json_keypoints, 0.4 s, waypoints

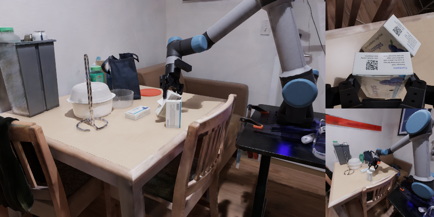R 513 256 110, -20 57 -80, 41 79 46, 57. Camera 45 1229 446, 44 -83 -34, -89 -46 0
{"arm": {"points": [537.3, 187.6, 205.4, 497.3, 225.6, 92.2, 528.6, 286.2, 127.5]}}

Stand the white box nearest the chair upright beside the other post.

{"arm": {"points": [536.5, 182.5, 199.7, 480.8, 228.2, 96.4, 532.2, 279.9, 119.9]}}
